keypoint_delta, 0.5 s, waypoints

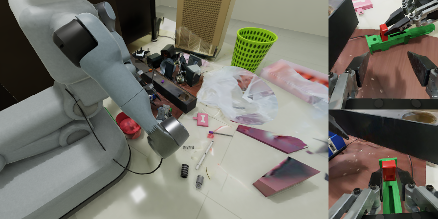R 24 822 748, 21 47 86, 97 2 -25, 19. L -48 788 794, 67 60 -43, -54 0 -84, 59. Camera 893, 0 74 68, 100 0 0

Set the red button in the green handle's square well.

R500508500519500495481500505 L500500500497500497502500504
